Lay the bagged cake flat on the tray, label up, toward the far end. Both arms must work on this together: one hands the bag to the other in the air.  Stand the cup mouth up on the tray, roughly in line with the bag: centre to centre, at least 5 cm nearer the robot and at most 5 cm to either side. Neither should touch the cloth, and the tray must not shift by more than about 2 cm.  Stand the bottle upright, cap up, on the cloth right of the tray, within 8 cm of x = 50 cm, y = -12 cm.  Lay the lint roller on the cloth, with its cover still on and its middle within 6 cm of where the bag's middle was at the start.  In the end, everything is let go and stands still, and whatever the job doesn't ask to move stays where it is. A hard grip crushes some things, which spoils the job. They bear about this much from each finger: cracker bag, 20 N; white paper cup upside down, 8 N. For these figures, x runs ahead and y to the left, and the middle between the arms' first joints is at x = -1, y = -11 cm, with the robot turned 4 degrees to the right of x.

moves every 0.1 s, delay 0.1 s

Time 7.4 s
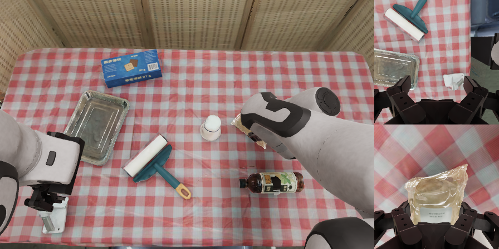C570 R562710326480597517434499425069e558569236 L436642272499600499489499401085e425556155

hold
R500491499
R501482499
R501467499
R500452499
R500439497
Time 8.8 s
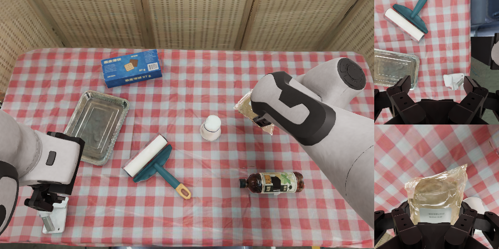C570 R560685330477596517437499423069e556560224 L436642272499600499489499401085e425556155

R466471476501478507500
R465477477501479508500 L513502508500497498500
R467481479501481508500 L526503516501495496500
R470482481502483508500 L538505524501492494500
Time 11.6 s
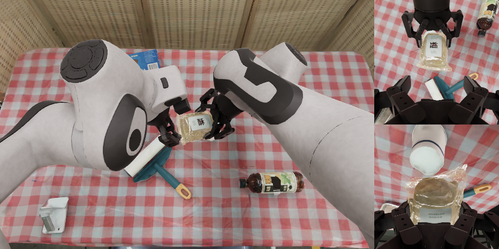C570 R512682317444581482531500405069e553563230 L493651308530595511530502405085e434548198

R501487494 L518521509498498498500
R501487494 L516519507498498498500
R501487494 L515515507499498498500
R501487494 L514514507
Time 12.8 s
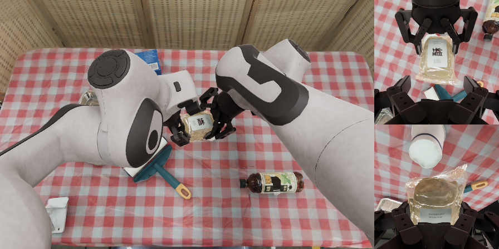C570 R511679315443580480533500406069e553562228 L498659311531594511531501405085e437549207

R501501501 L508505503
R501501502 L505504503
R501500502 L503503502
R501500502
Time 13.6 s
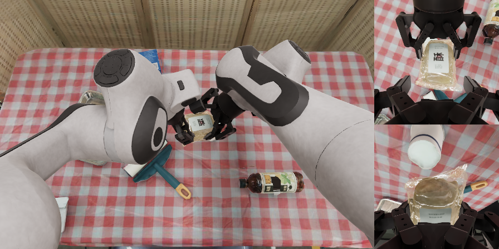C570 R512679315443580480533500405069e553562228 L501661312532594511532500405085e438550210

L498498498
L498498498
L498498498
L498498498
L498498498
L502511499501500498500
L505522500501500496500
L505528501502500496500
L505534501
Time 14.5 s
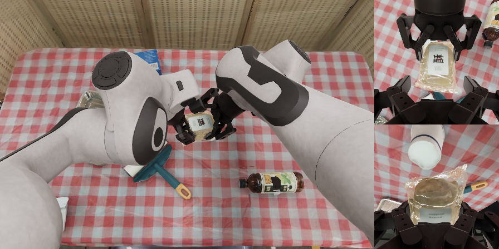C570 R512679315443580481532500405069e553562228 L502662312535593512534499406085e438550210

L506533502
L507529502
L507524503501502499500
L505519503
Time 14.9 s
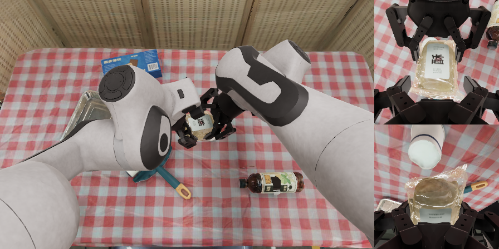C570 R512679315443580481533500405069e553562228 L503669312536592513535499406085e439552214

L504516503501503500500
L504515504
L505515504
L506516504
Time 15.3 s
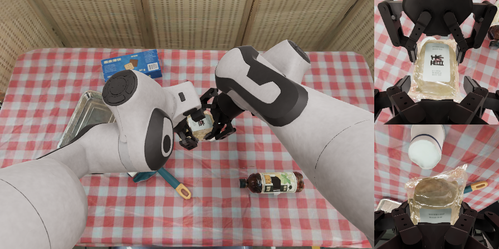C570 R512679315443580481533500406069e553562228 L504672312537592513534499406085e440552217

L506515505
L505513505
L504510505
L504508505
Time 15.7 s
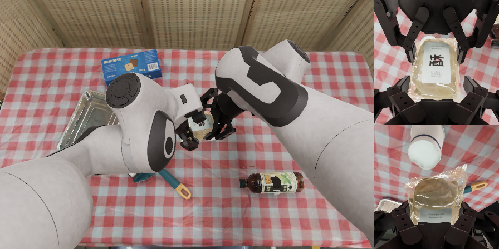C570 R512679315443580480533500405069e553562228 L504675312536592513534499406085e441553218

L504507505
L504506505
L504506504
L503505503
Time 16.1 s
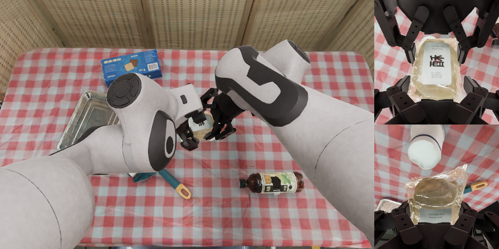C570 R512679315443580480533500405069e553562228 L505675313536592513533500406085e441553219

L502503502
hold
hold
L500498499
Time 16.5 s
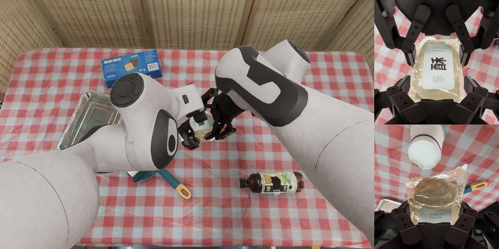C570 R512679315443580480532500405069e553562228 L505677314537592512532500405085e442554221

L499498499
L499498499
L499498499
L499498499
L499498499
L499498499
L499498499
L499498499500500499484
L499498499500500499484
L499498499501500500486
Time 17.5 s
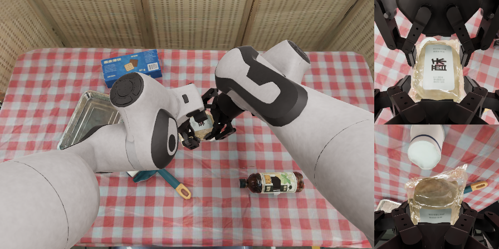C570 R512679315444580481532500405069e553562228 L506677314537592512532500405077e442554221

L499499498
L499499498
L499500498
L499500498
L499500497
L499500497
L499500497
R500499499499500501516 L499500498
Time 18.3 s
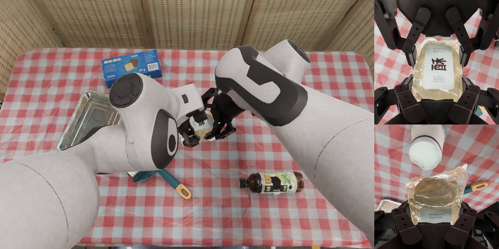C570 R512679316444580481532500405069e553562228 L506676314537592513533500405070e442554221

R501499499499500501516 L499500498
R508489502499500501515 L499500498
R515480505
R523469508 L498500501
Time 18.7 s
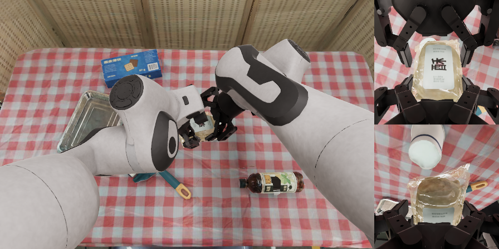C570 R512678316443580480533500406085e553562228 L506676313537592513532501405070e442554220

R530462510 L498501502
R533457508 L498501502
R527464503 L499501502
R519475500501504495500 L485503507499502498500
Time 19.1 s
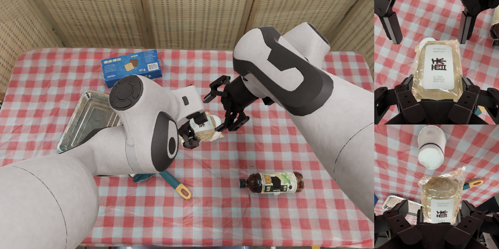C570 R519670320442579480532500405085e555562228 L506676313537592513532501405070e442554220

R512486498500507492500 L471506511499505497500
R508493496500510489500 L459509515499508496500
R505496496501507491500 L467508512499506496500
R504498494501509490500 L468508513499507495500
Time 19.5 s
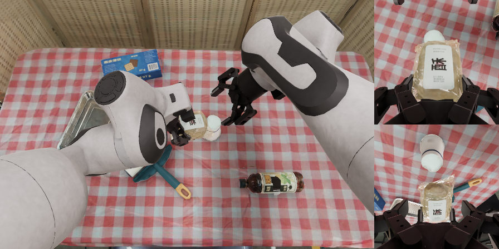C570 R523666323445582483526497403085e556561226 L497677316539591512528501404070e440554221

R504500493501510488500 L471509512499508495500
R506501492501512486500 L468510514499509494500
R505499491501509489500 L477509513499506495500
R505498490502510490500 L475510517499507494500
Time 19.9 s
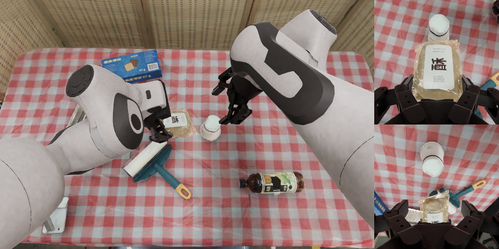C570 R522667324452586487516493401085e554560224 L486679318542590509520500402070e437554222

R506499491502511489500 L474511520498508493500
R507501492502513487500 L470512523498509492500
R506499491501509490500 L478511522499506493500
R504500491501509489500 L476512524499507493500
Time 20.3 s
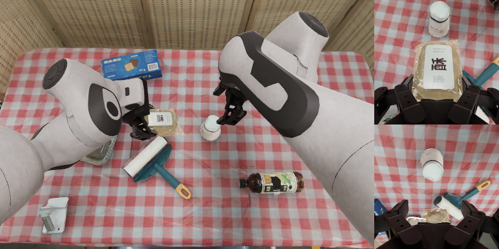C570 R523668324459591491504492400085e552559222 L475681320546589505513499401070e433555224

R505501492501511488500 L475512523499508493500
R506503493502513487500 L470512524499509492500
R505501492502509490500 L477510522499507494500
R504500491502509490500 L474512523499507494500
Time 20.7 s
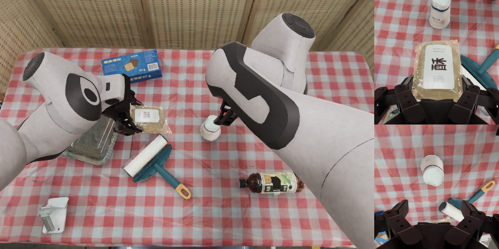C570 R522670325468594494493491401085e551558222 L465683324550587501506498400070e430557229

R506500492502511489500 L471513523499508494500
R506501493502513488500 L466514524499510494500
R505500492502509491500 L473513521499508495500
R504500491502509491500 L469514522499509495500
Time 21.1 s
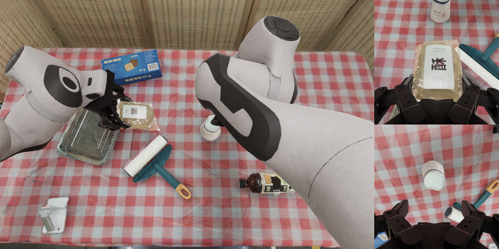C570 R522672325477597496481492402085e549558221 L456684328554584499499499400070e426559234

R506501492502510489500 L466515522499510496500
R506502493502512488500 L461516523499512495500
R504501493502509491500 L470514520499509496500
R503502494502509491500 L467515521499509496500
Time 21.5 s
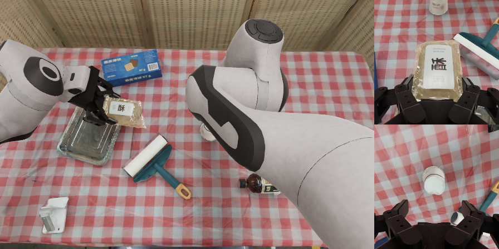C570 R522674325486599497470493405085e547558221 L446686331558582495492499400070e422563240

R505503495502510490500 L465516521498510496500
R506505496502512488500 L460516522498511495500
R504505496502509491500 L469514519499509496500
R502519497502505495500 L467520519499510496500
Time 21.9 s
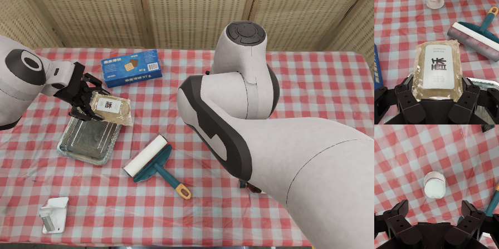C570 R523674324496600498459497409085e546558221 L436688335560579490484499401070e417569245

R502533499502502497500 L467525518499511496500
R504543500 L466527518499512495500
R505538500 L472525517499510496500
R504525500 L479529515499507497500
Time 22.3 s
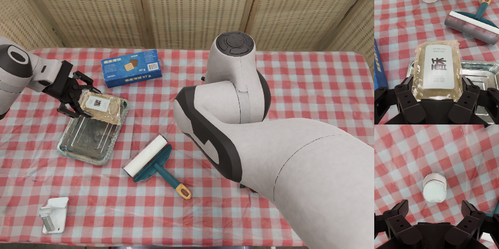C570 R522682324499600499456498410085e544560224 L427692338562577485476501403070e412575251

R503511500 L486530512498505498500
R503500500 L491529509498504499500
R502496500 L493526507498503500500
R502496499 L493522506499503500500
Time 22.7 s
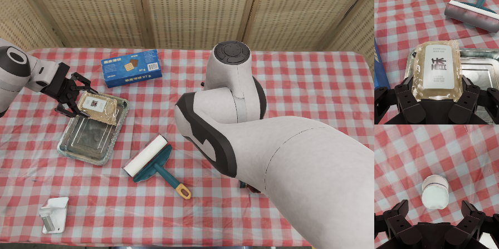C570 R523688325499600499456499410085e544562227 L423699341563576483474501403070e409582256

R502497497 L493519505499503500500
R502497496 L492518505500503500500
R502497496 L492518505
R501498496 L492518505
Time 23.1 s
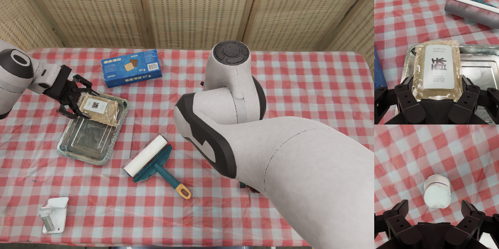C570 R523687325500600500456500410085e543562227 L423702341564575483473500404070e408585257

R501499496 L492519506
R500500497 L493516506
L493514506
L494512506
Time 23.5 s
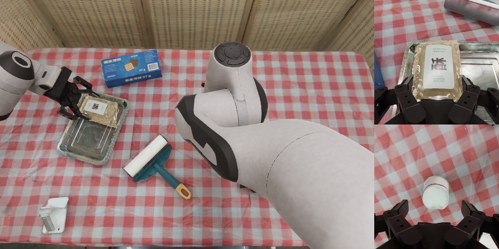C570 R523686324500600500456500410085e544561226 L422704341564575482473500404070e408586258

L494510505
L494510505
L495509505
L497507503
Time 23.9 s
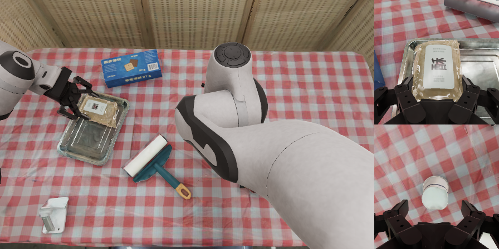C570 R523687324500600500456500410085e544561225 L421706341563575482472500404070e407588259

L499504502
hold
L501497499
L501496498
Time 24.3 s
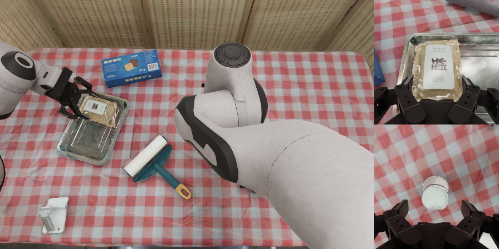C570 R523687324500600500456500410085e544561225 L420708343563576482472500404070e407590260

L501496498
L501497498
L501497498
L501498498
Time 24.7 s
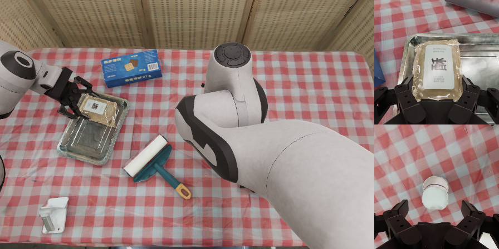C570 R523687324500600500456500410085e544561225 L420708343563575481471500404070e407590260

L501498498
L501498498
L500498498
R499510502499501500491 L500498499500500500516
R499520502499501500491 L500497499500500500516
R499527502499500500492 L493485501500500500514
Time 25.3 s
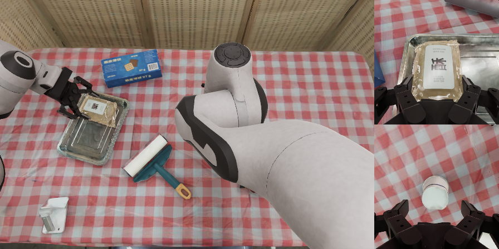C570 R523687324500600500456500410080e544561226 L420707342563575481471500404077e407590260

R498532502 L487474503
R499531502 L481465505
R499526502 L478462506
R499518502 L483472506
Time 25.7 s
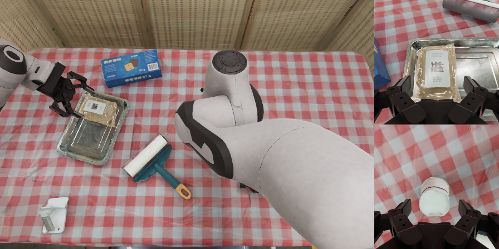C570 R523694324500600500456500410076e543564229 L417700343564575481470501405085e406588258

R499510502 L485478505
R499505503 L489483505498498502500
R499503503 L490486505498498502500
R500503503 L491488505498498502500
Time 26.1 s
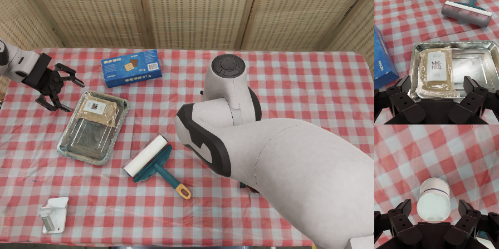C570 R523697323500600499456500410076e543565231 L412691344564575482470502405085e404585256

R500503503 L493493504
R500504503 L496497503
R500504502500500500481 L498501502
R500505502500500500481 L499503502
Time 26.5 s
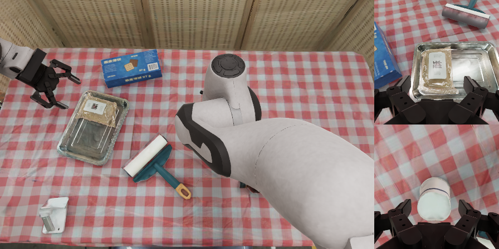C570 R523697324500600499456500410076e542565231 L411688345564575482470502404085e404584255

R500508502500500500482 L499503502
R500509501 L499503502
R500509501 L499503502
R500509500 L499503502
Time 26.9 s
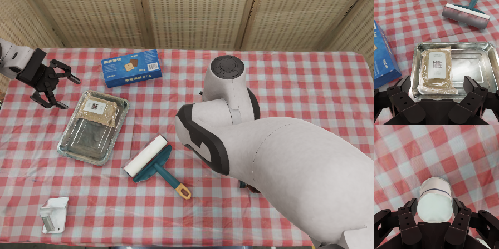C570 R523699324500600499456500410057e542566232 L411688345563575482471501404085e404584255

R500509500 L500503502
R500509500 L501503502
R500508500 L501503502
R500508500 L501503502
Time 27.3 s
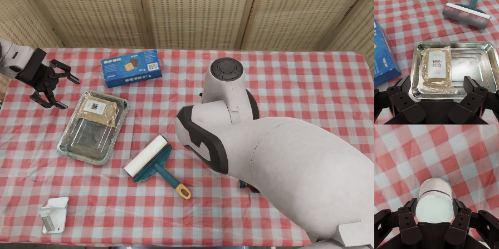C570 R523701324500600499456500410057e542567233 L410688345563576482472500404085e404584256

R500507500 L500502502
R500507500 L499502501
R500507500
R500506500
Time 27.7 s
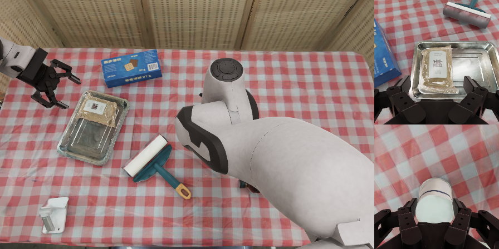C570 R523701324500600500456500410057e542567233 L411689345563576481472500404085e405585256

R500506500
R501506500
R501505500
R501505500
R501505500
R501505500
R501505500
R501505500
R501505500
R501505500
R501505500
R499490499 L506495494497496497500
R497475497 L512491489494493495500
R495462496 L517487486492489493500
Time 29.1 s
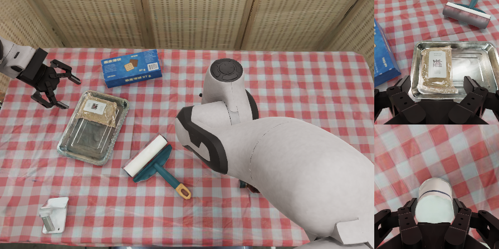C570 R522701324500600500456500410057e542567233 L411689345563575480472498404085e404585256

R493457493504500508500 L525482481491484490500
R492455489506500515500 L531478476489481489500
R492457484509500521500 L534474471488479488500
R495461480510499523500 L535471468487479488500
